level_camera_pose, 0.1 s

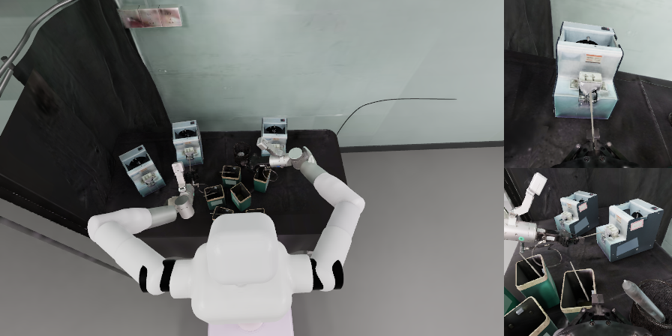R -26 1158 664, -92 37 12, 15 7 99, 0. L -281 1229 661, -7 41 91, 97 -18 16, 1. Camera 1319, 1 88 48, 100 -1 0
R494789416408537512515507599000 L430807415493541591597482516001

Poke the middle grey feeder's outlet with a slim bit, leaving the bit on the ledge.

R493790416408537512515507599000 L429808415492541591597482516000
